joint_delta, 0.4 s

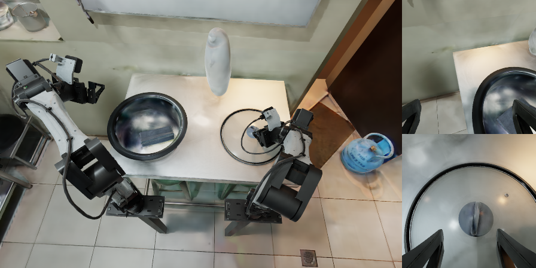R joints -27 75 41 -30 -38 -49, 294 -253 103, 58 39 -71, 53 -85 -3, 57. L joints 45 82 84 -56 47 42, 328 370 303, 80 -23 -55, -26 -97 3, 98. Camera -169 -19 877, 49 1 -87, 4 -100 2

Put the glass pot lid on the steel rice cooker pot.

R579573424734584646499 L500500500500500500501
